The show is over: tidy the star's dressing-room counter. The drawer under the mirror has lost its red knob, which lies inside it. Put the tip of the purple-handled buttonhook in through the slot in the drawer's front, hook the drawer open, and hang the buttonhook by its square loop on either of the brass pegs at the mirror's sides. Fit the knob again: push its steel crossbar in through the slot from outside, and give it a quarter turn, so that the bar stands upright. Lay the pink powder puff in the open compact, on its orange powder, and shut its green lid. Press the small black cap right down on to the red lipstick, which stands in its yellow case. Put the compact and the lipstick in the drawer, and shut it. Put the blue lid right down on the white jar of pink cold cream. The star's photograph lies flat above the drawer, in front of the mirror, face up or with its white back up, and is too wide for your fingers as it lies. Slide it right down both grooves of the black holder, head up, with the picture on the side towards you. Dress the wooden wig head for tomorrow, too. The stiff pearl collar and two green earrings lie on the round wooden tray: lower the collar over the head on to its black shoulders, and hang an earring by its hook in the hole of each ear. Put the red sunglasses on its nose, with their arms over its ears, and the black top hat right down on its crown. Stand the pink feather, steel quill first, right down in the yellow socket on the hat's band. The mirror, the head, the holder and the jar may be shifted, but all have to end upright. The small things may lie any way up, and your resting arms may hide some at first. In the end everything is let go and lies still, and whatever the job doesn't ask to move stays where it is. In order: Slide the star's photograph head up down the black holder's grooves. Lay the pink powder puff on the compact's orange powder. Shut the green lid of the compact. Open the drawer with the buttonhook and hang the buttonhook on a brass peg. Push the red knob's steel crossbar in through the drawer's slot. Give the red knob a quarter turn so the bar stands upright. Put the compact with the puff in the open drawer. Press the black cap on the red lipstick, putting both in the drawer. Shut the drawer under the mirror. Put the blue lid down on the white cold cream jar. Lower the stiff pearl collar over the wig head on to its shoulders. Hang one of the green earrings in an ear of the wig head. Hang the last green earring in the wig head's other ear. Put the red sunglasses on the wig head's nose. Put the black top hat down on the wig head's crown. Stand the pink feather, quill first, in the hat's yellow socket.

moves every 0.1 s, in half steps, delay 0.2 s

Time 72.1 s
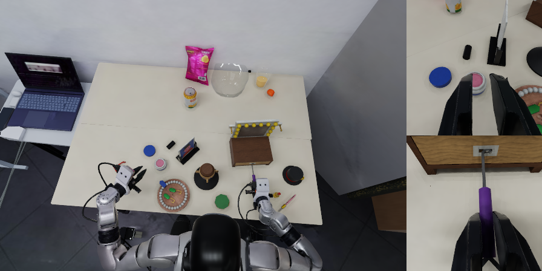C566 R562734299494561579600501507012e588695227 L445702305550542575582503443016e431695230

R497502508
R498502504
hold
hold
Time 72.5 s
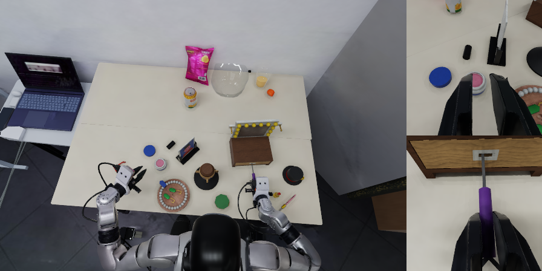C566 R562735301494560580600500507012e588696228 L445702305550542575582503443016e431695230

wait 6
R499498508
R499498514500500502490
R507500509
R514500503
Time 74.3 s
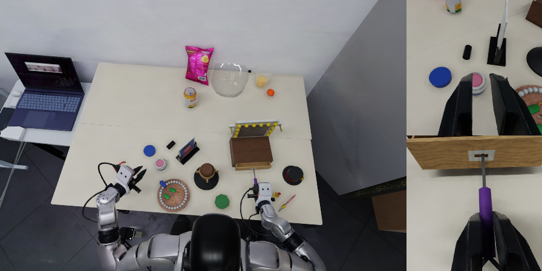C566 R563735294493560580600502507012e589692222 L445702305550542575582503443016e431695230

R501494444
R501494446
R500494460
R500494472
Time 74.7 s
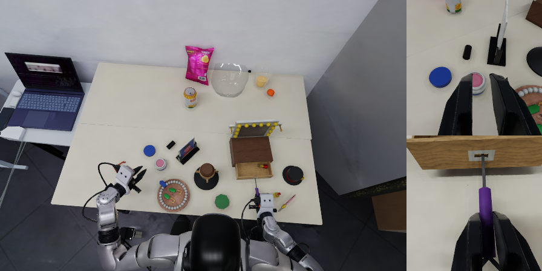C566 R564735284493560580600502507012e588686213 L445702305550542575582503443016e431695230

R497496492
R494496505
R491498509
R486500505
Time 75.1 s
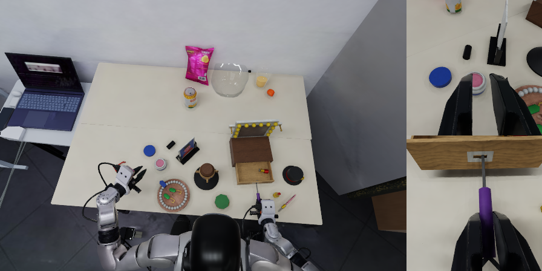C566 R565735279494560580600501507012e587683210 L445702305550542575582503443016e431695230

R482500500
R478500496
R481500494
R488500495
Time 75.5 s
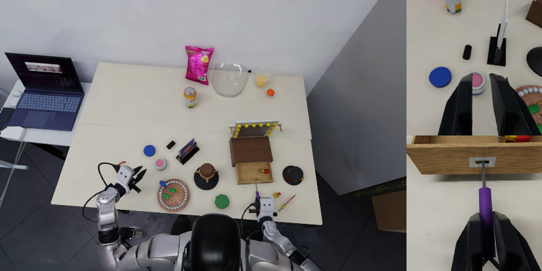C566 R563735281495560580600500507012e587685211 L445702305550542575582503443016e431695230

R493500491
R495500484
R494498482
R494496482
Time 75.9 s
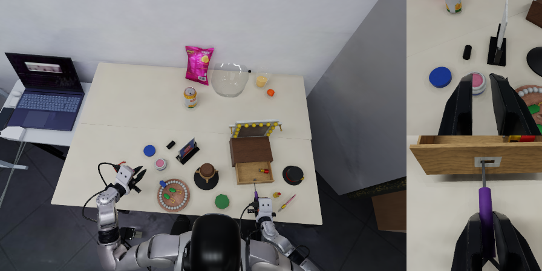C566 R562735281494560580600500507012e587686211 L445702305550542575582503443016e431695230

R497496484e504480498
R496498482e504478498
R496498480
R498500480
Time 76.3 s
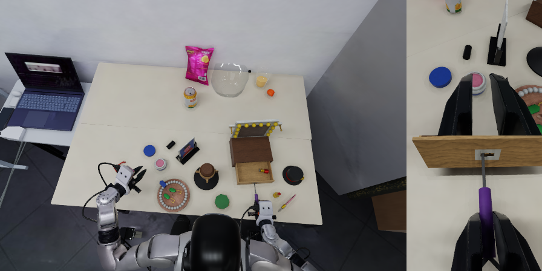C566 R562735278494560580600500507012e587683209 L445702305550542575582503443016e431695230

R500498480
R500500480
R502500482
R499500488
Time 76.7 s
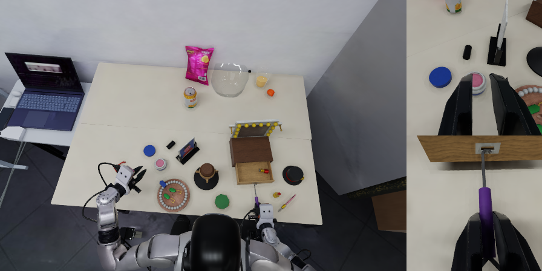C566 R562734275494560580600501507012e587681208 L445702305550542575582503443016e431695230

R499500492
R499502494
R499504494
R499502494
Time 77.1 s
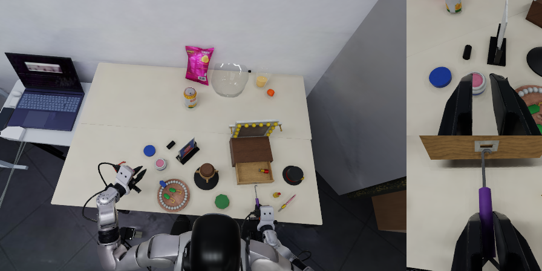C566 R563734274494559581600501507012e587680207 L445702305550542575582503443016e431695230

R497502494
R497502494
hold
R496500498
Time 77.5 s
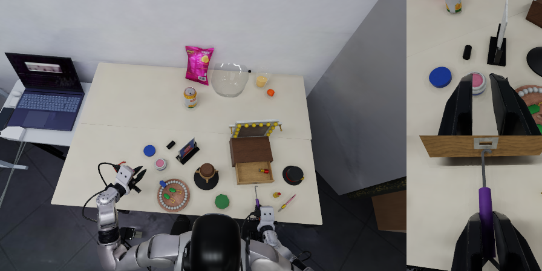C566 R563734273494559580600501507012e586679207 L445702305550542575582503443016e431695230

hold
hold
hold
hold
hold
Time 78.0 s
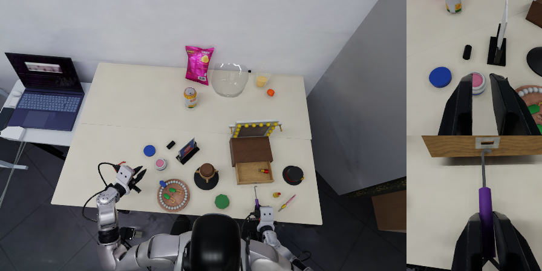C566 R562734273493560580600502507012e586679207 L445702305550542575582503443016e431695230

R502492500507488493490
R502482502517476486490
R503474512524468478490
R500470522528468473490
R494470529526468472490
R491472533525470470490
